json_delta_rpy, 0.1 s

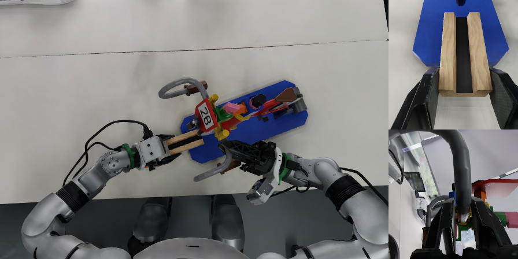R 239 -59 230, 27 93 26, 13 -31 94, 12. L 254 56 37, 31 -82 -48, -94 -35 1, 40. Camera 176 -7 862, 15 2 -99, 3 -100 -1

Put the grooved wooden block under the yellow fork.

{"right": {"grip": 0.00}, "left": {"position": {"x": 3.6, "y": -9.5, "z": -0.9}, "grip": 0.00}}
